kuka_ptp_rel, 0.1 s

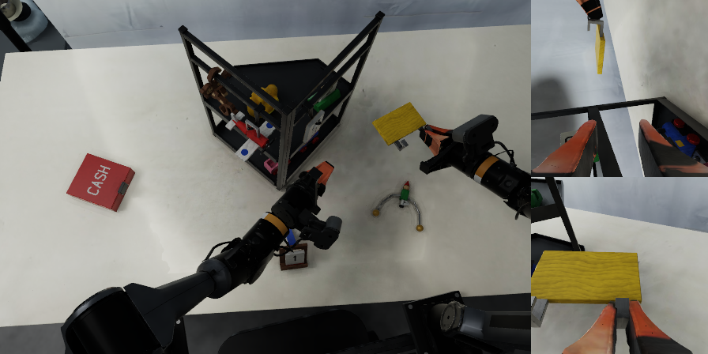R joints -32 96 -36 -81 -47 48, 379 -301 152, 77 43 -47, 43 -89 -12, 10. L joints -60 100 -39 -17 -43 99, 300 -69 174, 68 -68 -29, -21 20 -96, 33. Camera 73 59 874, 31 -2 -95, -8 -100 -1

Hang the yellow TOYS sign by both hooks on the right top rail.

R: GRIP(0.0)
L: PTP_REL {A1 0.01, A2 2.53, A3 -2.24, A4 0.98, A5 -1.28, A6 -0.15}
L: GRIP(33.5)
